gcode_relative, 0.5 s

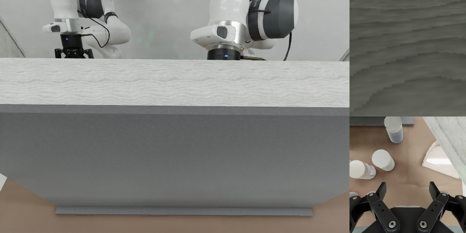R 374 -447 274, 47 0 -88, 0 -100 1, 87. L 775 67 488, 79 -10 -61, -11 -99 2, 78. Camera 1055 -30 879, -60 0 -80, -1 100 1

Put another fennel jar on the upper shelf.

T1 G91 G1 X0.0 Y0.0 Z0.0 A0.0 B0.0 C0.0 S87.6
T2 G91 G1 X-0.2 Y0.0 Z0.4 A0.5 B-0.1 C-0.4 S37.2
